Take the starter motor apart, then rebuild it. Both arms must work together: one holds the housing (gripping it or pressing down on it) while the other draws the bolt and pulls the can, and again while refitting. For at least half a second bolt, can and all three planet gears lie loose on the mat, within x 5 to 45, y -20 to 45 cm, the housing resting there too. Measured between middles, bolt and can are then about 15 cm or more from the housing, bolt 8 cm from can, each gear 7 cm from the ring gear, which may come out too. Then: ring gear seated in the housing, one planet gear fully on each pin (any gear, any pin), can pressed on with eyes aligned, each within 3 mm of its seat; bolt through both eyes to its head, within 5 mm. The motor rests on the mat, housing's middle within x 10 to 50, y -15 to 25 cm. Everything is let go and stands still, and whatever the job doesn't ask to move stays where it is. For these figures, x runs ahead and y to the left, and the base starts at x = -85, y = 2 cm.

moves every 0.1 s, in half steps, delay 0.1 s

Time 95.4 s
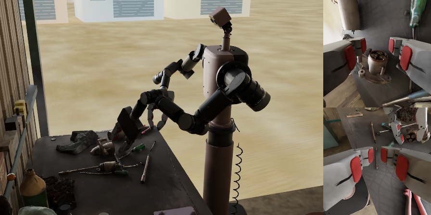C520 R491688691482555419402500521029e532629830 L441701665461579547551561440067e529635583 E500536

L497500494500510500500
L493500487500518500500
L490498481500518498500
L492498481500518498500
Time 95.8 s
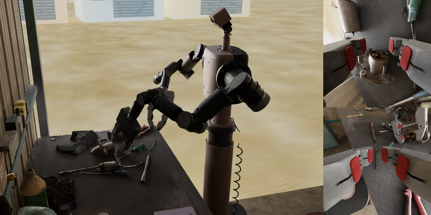C520 R491688691482555419402500521027e532629830 L441701664466579550545561435067e527632582 E500536

R500502500500500500505 L489498487502512500500
R500502500500500500506 L491498491
R500500500500500500505 L495500494
L494502496
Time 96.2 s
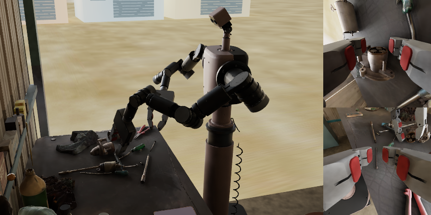C520 R491688691482555419402500521033e532629830 L439701661470579553540561432067e525626581 E500536

L496500498
L500500500
hold
R500500500500500500505
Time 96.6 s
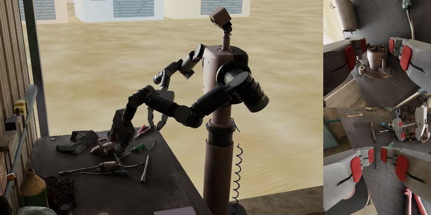C520 R491688691482555419402500521024e532629830 L438701660469579553541561432067e524626581 E500536

R500500500500500500506
hold
hold
hold
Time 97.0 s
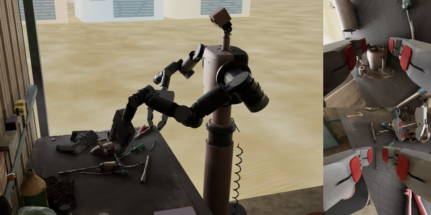C520 R491688691482555419402500521032e532629830 L438701660469579553541561432067e524626581 E500536

hold
R500502500500500500506
R500502500500500500505
hold
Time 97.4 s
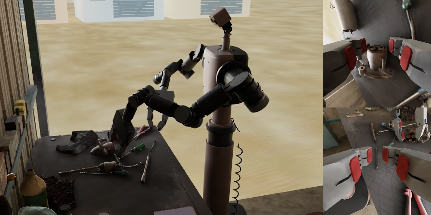C520 R491688691482555419402500521033e532629830 L438701660469579553541561432067e524626581 E500536

hold
hold
hold
R500500500500500500506
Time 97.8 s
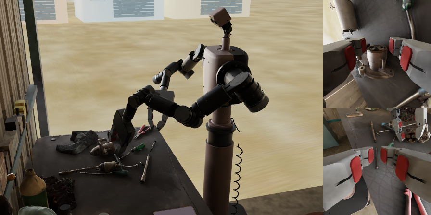C520 R491688691482555419402500521025e532629830 L438701660469579553541561432067e524626581 E500536

R500500500500500500506
hold
hold
hold
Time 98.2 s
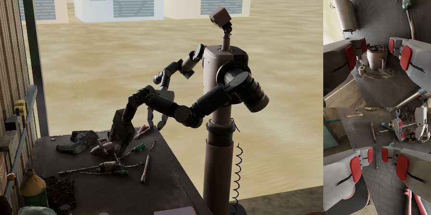C520 R491688691482555419402500521028e532629830 L438701660469579553541561432067e524626581 E500536

hold
R500500500500500500506
hold
hold
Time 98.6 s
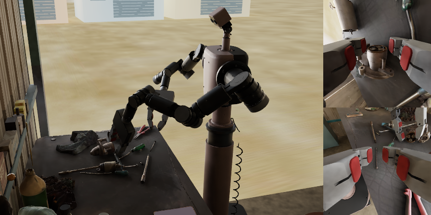C520 R491688691482555419402500521033e532629830 L438701660469579553541561432067e524626581 E500536

hold
hold
hold
R500500500500500500506
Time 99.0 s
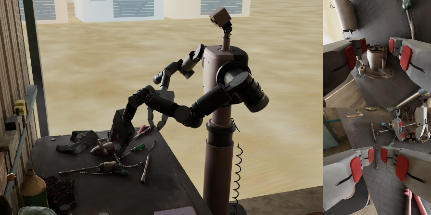C520 R491688691482555419402500521025e532629830 L438701660469579553541561432067e524626581 E500536

R500500500500500500506
hold
hold
hold
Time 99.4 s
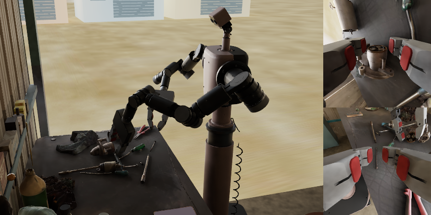C520 R491688691482556419402500521033e532629830 L438701660469579553541561432067e524626581 E500536

hold
hold
R500500500500500500506
R500500500500500500505
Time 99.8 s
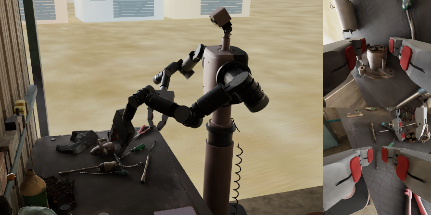C520 R491688691482556419402500521031e532629830 L438701660469579553541561432067e524626581 E500536

hold
hold
hold
hold
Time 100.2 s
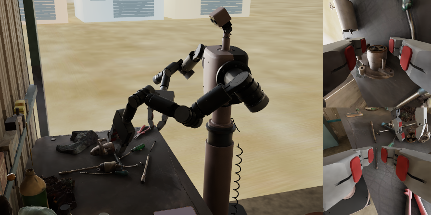C520 R491688691482556419402500521025e532629830 L438701660469579553541561432067e524626581 E500536

R500502500500500500506
R500502500500500500506
hold
hold
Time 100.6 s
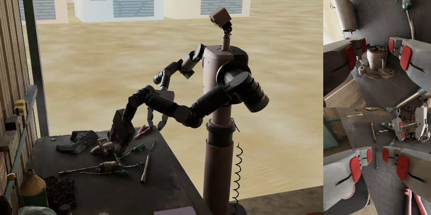C520 R491688691482556419402500521033e532629830 L438701660469579553541561432067e524626581 E500536

hold
hold
hold
R500500500500500500506
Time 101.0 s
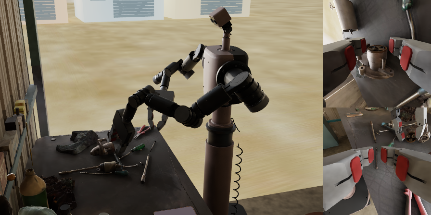C520 R491688691482556419402500521027e532629830 L438701660469579553541561432067e524626581 E500536

R500500500500500500506 L500500500500502500491
L500500500500502500491
L500500502500500500496
L500500502500500500495
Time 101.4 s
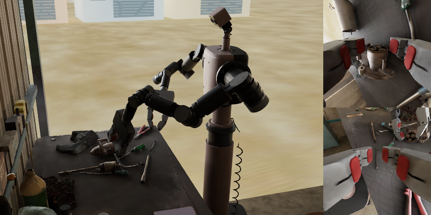C520 R491688691482556419402500521033e532629830 L438702660470579553540561431054e524625581 E500536

L500502500500500500510
hold
R500500500500500500506
L500500500500500500506
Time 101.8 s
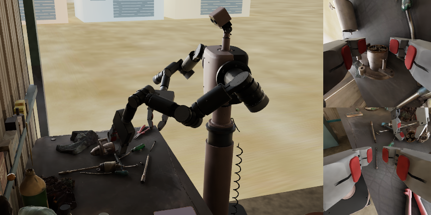C520 R491688691482556419402500521034e532629830 L438702660470579553541561432050e524625582 E500536

hold
L500500500500500500509
hold
R500500500500500500506 L500500500500500500505
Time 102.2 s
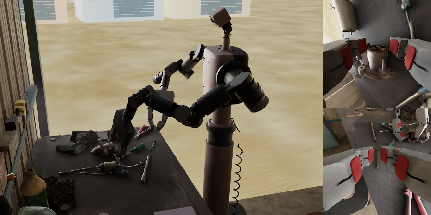C520 R491688691482556419402500521025e532629830 L438702660470579553541561432051e524625582 E500536

R500500500500500500506 L500500500500500500505
hold
hold
hold
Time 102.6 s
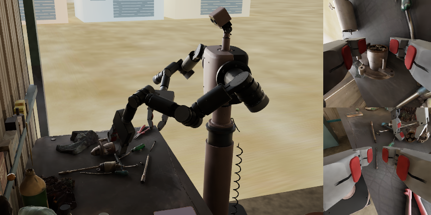C520 R491688691482556419402500521030e532629830 L438702660470579553541561432050e524625581 E500536

hold
R500500500500500500505
R500502500500500502506
hold
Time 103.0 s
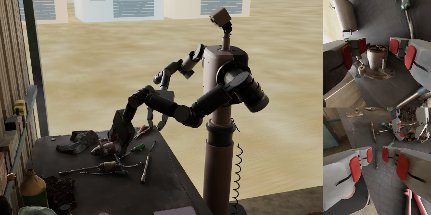C520 R491688691482556419402500521033e532629830 L438702660470579553541561432050e524625581 E500536

hold
hold
hold
R500500500500500500505
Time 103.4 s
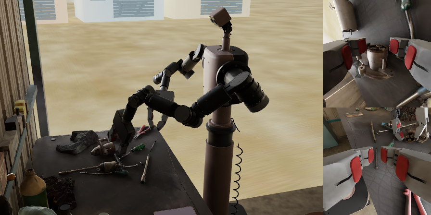C520 R491688691482555419402499521025e532629830 L438702660470579553541561432050e524625581 E500536

R500500500500500500506
hold
hold
hold
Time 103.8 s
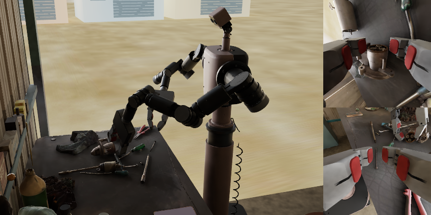C520 R491688691482555419402499521029e532629830 L438702660470579553541561432050e524625581 E500536

hold
R500500500500500500506
R500500500500500500505
hold
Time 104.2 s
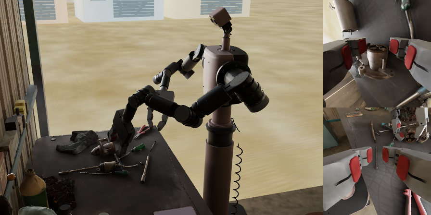C520 R491688691482555419402499521033e532629830 L438702660470579553541561432050e524625581 E500536

hold
hold
hold
R500500500500500500506
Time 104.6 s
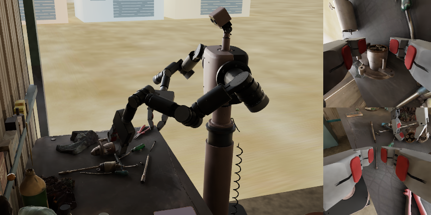C520 R491688691482555419402499521025e532629830 L438702660470579553541561432050e524625581 E500536

R500500500500500500506
hold
hold
hold
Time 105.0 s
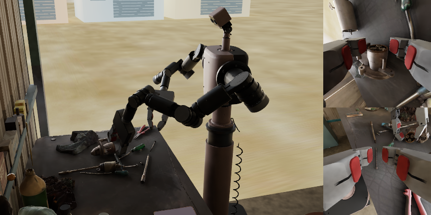C520 R491688691482555419402499521030e532629830 L438702660470579553541561432050e524625581 E500536

hold
R500502500500500500505
R500502500500500500506
hold
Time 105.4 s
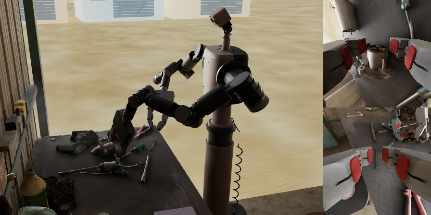C520 R491688691482555419402499521032e532629830 L438702660470579553541561432050e524626581 E500536

L504502502
L508502505
L509500507
L509500507
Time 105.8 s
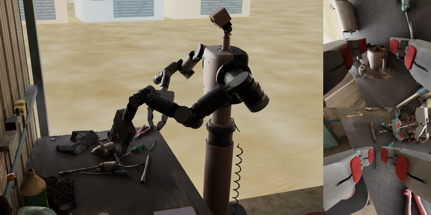C520 R491688691482555419402499521026e532629830 L439701661470579553541561432050e525626581 E500536

R500500500500500500506 L510500505
R500500500500500500505 L512500505
L506500505
hold
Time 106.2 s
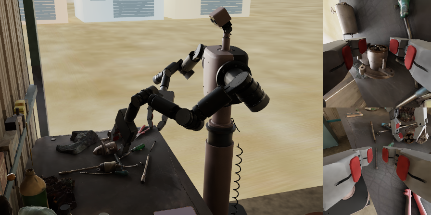C520 R491688691482555419402499521033e532629830 L441701662469579553541561432050e526628580 E500536

hold
hold
R500500500500500500506
R500500500500500500505
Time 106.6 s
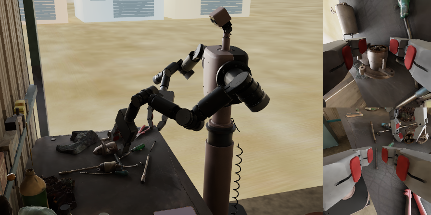C520 R491688691482555419402499521032e532629830 L441701662469579553541561432050e526628580 E500536

hold
hold
hold
hold
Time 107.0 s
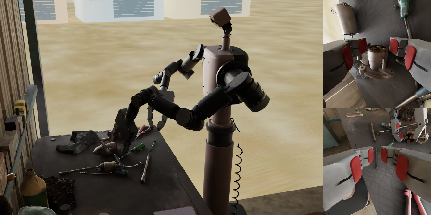C520 R491688691482555419402499521025e532629830 L441701662469579553541561432050e526628580 E500536

R500500500500500500507
R500500500500500500505
hold
hold
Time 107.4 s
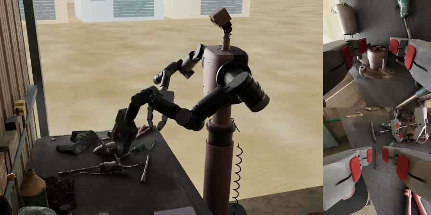C520 R491688691482555419402499521032e532629830 L441701662469579553541561432050e526628580 E500536

hold
hold
R500502500500500500505
R500502502500500500506
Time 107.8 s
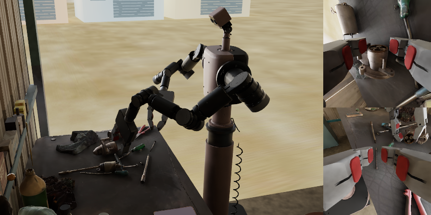C520 R491688691482555419402499521028e532629830 L441701662469579553541561432050e526628580 E500536

R500500500500500500505
hold
hold
hold
